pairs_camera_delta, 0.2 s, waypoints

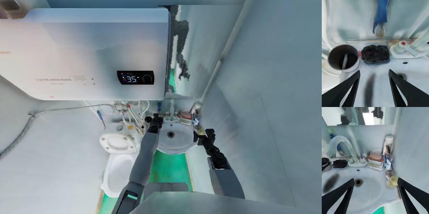R 292 185 662, -3 -46 89, 100 0 3, 89. L -42 149 890, 4 -13 99, 100 2 -4, 60. Base. Camera 1021, 0 -66 -75

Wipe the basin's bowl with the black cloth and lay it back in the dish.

R: position x=+0 y=+0 z=+0 rotation rx=-0.1 ry=+0.0 rz=+0.0 | L: position x=-2 y=-6 z=+16 rotation rx=-1.0 ry=-0.8 rz=+0.4 grip=+1
